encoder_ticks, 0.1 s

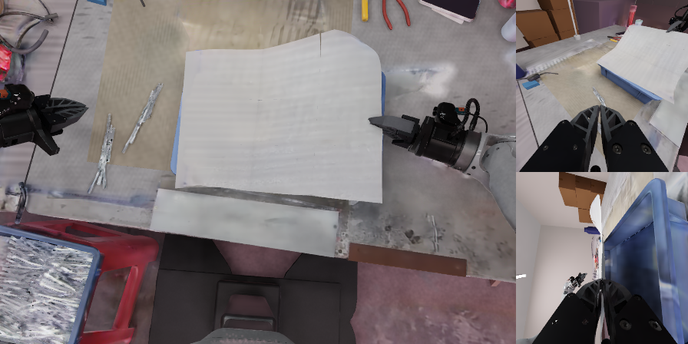R joints -60 -39 33 -55 99 50 55, 434 -201 146, 31 93 -22, -4 -21 -98, 2. L joints 111 -34 -105 -91 -25 15 -55, 393 362 165, 53 -54 -65, -71 -70 0, 0. Camera 150 16 850, 23 0 -97, 10 -99 2
1365,1602,2424,1424,3173,2613,2676,2,3306,1666,858,1016,1761,2217,1420,0

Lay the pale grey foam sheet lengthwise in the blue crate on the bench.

1371,1581,2413,1459,3151,2604,2701,0,3306,1666,858,1016,1761,2217,1420,0
